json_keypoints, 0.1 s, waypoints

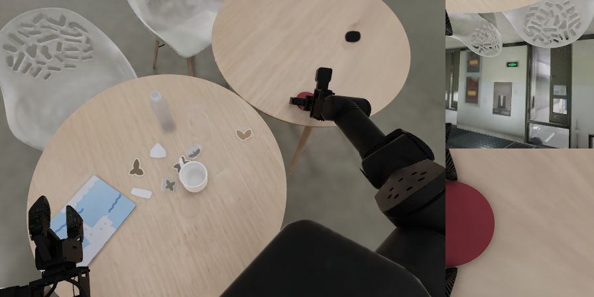R 395 -669 -10, 39 -44 -81, -75 -66 0, 95. L 523 201 335, 91 -40 -4, 5 1 100, 95. Camera 161 1 950, 29 -25 -92, -65 -76 0
{"right": {"points": [348.1, -616.1, 87.3, 437.9, -631.0, -9.6, 352.1, -707.0, -9.6]}, "left": {"points": [413.3, 249.5, 339.6, 525.7, 202.0, 392.4, 520.5, 200.6, 277.9]}}

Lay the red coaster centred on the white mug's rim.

{"right": {"points": [349.4, -616.8, 86.6, 434.2, -635.7, -10.5, 357.9, -703.2, -10.6]}, "left": {"points": [413.9, 249.3, 340.0, 526.4, 201.7, 392.3, 520.7, 200.1, 277.9]}}
